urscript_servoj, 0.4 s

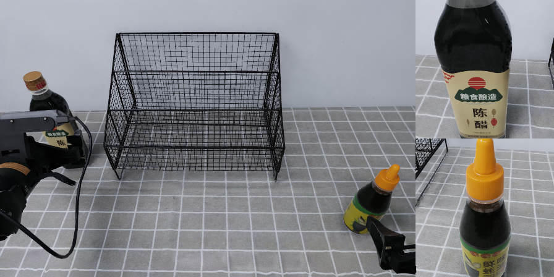R joints 4 46 2 -1 -19 -1, 235 -270 129, 90 10 -43, 12 -99 1, 100. L joints 2 91 -26 -6 -40 2, 395 330 151, 93 13 -35, 12 -99 -6, 100. Camera 14 22 545, 69 2 -72, 1 -100 -2
servoj([0.0656, 0.8013, 0.0300, -0.0241, -0.3378, -0.0091]) # right
rq_move(0) # right
servoj([0.0333, 1.5814, -0.4547, -0.1125, -0.7038, 0.0428]) # left
rq_move(0) # left

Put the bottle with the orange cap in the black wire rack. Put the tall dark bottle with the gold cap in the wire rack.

servoj([0.0682, 0.8078, 0.0218, -0.0109, -0.3524, -0.0252]) # right
servoj([0.0386, 1.5893, -0.4642, -0.1132, -0.7152, 0.0280]) # left
